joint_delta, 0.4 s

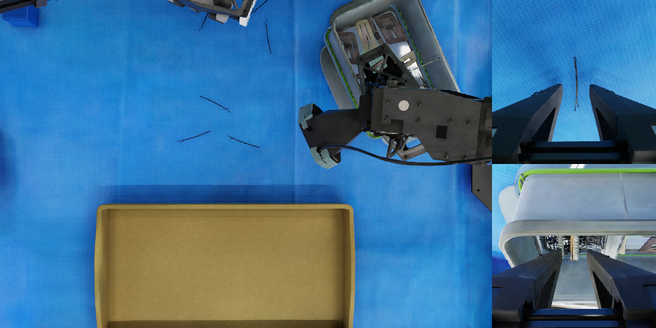R joints -11 6 37 -15 68 -28, 98 -241 61, 17 -38 -91, 91 42 0, 17. L joints 31 35 -6 -1 60 -37, 247 48 19, 0 -1 -100, -37 -93 1, 22. Camera 3 0 699, 0 -2 -100, 0 -100 2

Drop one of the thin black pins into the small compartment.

R500500500500500500501 L498514499501497496501
